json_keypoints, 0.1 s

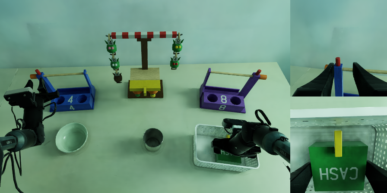R 251 -321 33, 7 0 -100, -15 -99 -1, 91. L 462 405 211, 97 22 3, 22 -97 -1, 35. Camera 16 -12 766, 56 1 -83, 0 -100 -2
{"right": {"points": [243.5, -320.9, 152.7, 259.6, -265.9, 33.6, 243.0, -375.7, 32.4]}, "left": {"points": [344.6, 378.2, 207.4, 467.7, 378.1, 210.9, 455.4, 431.7, 211.4]}}

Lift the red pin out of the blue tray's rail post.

{"right": {"points": [243.7, -320.9, 152.8, 259.6, -266.1, 33.6, 243.0, -375.5, 32.4]}, "left": {"points": [352.1, 382.6, 197.4, 475.1, 383.6, 199.2, 462.7, 436.5, 199.3]}}
